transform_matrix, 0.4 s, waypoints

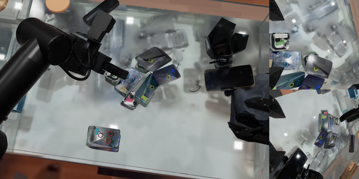R 432 -239 156, 35 57 -75, 85 -53 -1, 74. L 565 132 54, 23 -33 -92, -45 -87 20, 97. Camera 165 13 1061, 32 4 -95, 13 -99 0
right matrix: 0.399 0.848 0.350 0.432 0.631 -0.530 0.566 -0.239 0.666 -0.005 -0.746 0.156; gripper: 0.074
left matrix: 0.861 -0.452 0.232 0.565 -0.369 -0.870 -0.327 0.132 0.350 0.196 -0.916 0.054; gripper: 0.097

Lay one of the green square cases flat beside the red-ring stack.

right matrix: 0.398 0.848 0.350 0.432 0.632 -0.530 0.566 -0.239 0.665 -0.005 -0.747 0.156
left matrix: 0.866 -0.444 0.230 0.564 -0.360 -0.873 -0.328 0.133 0.346 0.201 -0.916 0.033; gripper: 0.076
